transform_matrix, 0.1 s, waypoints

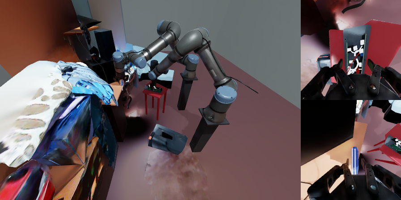R 730 -89 606, 11 -32 -94, -98 -19 -5, 44. L 414 -224 435, 1 1 -100, -47 -88 -1, 83. Camera 501 827 1183, -3 -75 -66, -100 5 0
right matrix: 0.166 -0.980 0.110 0.730 -0.926 -0.193 -0.325 -0.089 0.340 -0.048 -0.939 0.606; gripper: 0.044
left matrix: 0.884 -0.467 0.008 0.414 -0.467 -0.884 0.007 -0.224 0.004 -0.010 -1.000 0.435; gripper: 0.083

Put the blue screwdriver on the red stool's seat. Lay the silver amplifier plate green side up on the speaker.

right matrix: 0.173 -0.979 0.111 0.730 -0.922 -0.201 -0.332 -0.089 0.348 -0.045 -0.937 0.605; gripper: 0.003
left matrix: 0.881 -0.473 0.006 0.414 -0.473 -0.881 0.009 -0.224 0.001 -0.011 -1.000 0.435; gripper: 0.041
